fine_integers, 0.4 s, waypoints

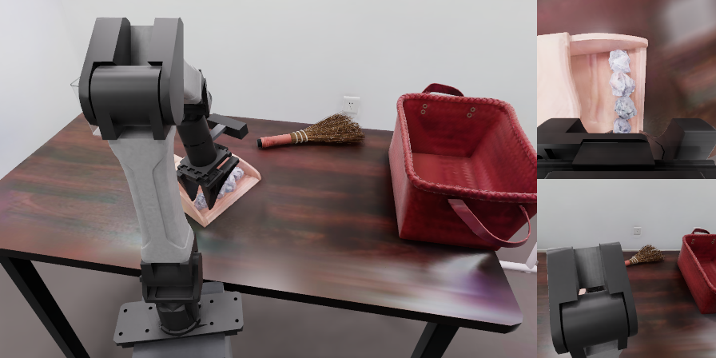R 258 -30 32, 12 -15 -98, -67 -74 4, 49. Camera -345 -101 550, 78 -10 -62, -12 -99 0
25804,-2963,3179,28265,-10894,2502,4929

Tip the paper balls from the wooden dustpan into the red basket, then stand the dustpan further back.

29641,-1782,10912,27831,-7024,4779,4934
